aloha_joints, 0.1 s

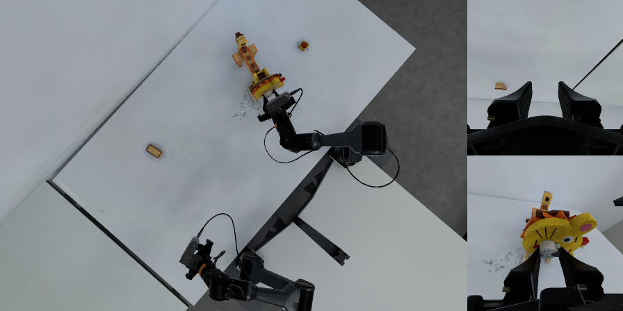R joints 38 89 -47 -82 59 102, 366 -240 143, 75 -46 -48, -33 -89 32, 34. L joints 30 47 -41 -16 53 27, 212 367 171, 56 11 -82, -18 98 0, 39. Camera 284 52 1340, 3 -3 -100, -75 -66 0
[0.531, 0.828, -0.711, -0.286, 0.931, 0.479, 0.39, 0.668, 1.560, -0.818, -1.429, 1.035, 1.772, 0.34]

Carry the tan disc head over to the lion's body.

[0.531, 0.828, -0.711, -0.286, 0.931, 0.479, 0.39, 0.669, 1.578, -0.803, -1.446, 1.039, 1.814, 0.00]
